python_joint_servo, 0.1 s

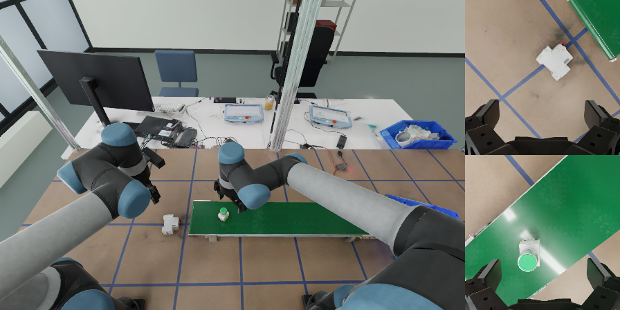R joints -153 -89 116 -117 -90 68, 346 -24 184, 0 -1 -100, -65 -76 0, 85. L joints -214 -111 123 -103 -90 6, 350 275 251, 0 0 -100, -65 -76 0, 85. Camera -68 -5 907, 68 -3 -73, -3 -100 2
right.servo_j([-2.663, -1.548, 2.026, -2.044, -1.579, 1.183])
right.gripper.move(0.085)
left.servo_j([-3.736, -1.931, 2.151, -1.789, -1.572, 0.111])
left.gripper.move(0.085)

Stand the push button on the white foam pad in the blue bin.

right.servo_j([-2.621, -1.491, 1.996, -2.074, -1.572, 1.225])
left.servo_j([-3.662, -1.948, 2.153, -1.773, -1.572, 0.185])
